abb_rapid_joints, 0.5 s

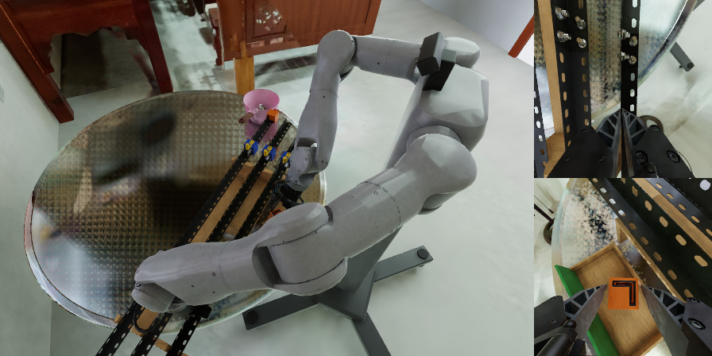R joints -4 -88 -39 -97 121 13 -35, 318 140 59, 26 34 -90, 81 -58 1, 51. L joints -11 -31 61 -55 -32 -18 -55, 389 527 103, -1 -6 -100, -100 -2 1, 2. Camera 120 640 940, 26 -56 -78, -91 -42 0
T_ROB_R: MoveAbsJ [-3.6,-88.3,-39.4,-97.0,121.4,13.4,-35.3], vmax, fine, tool0;
T_ROB_R: g_MoveTo 50.7;
T_ROB_L: MoveAbsJ [-11.4,-31.2,60.8,-54.6,-31.8,-18.1,-54.9], vmax, fine, tool0;
T_ROB_L: g_MoveTo 2.0;

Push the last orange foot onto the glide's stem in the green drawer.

T_ROB_R: MoveAbsJ [-9.4,-81.9,-47.4,-103.6,100.5,-10.6,-38.2], vmax, fine, tool0;
T_ROB_R: g_MoveTo 49.8;
T_ROB_L: g_MoveTo 0.0;
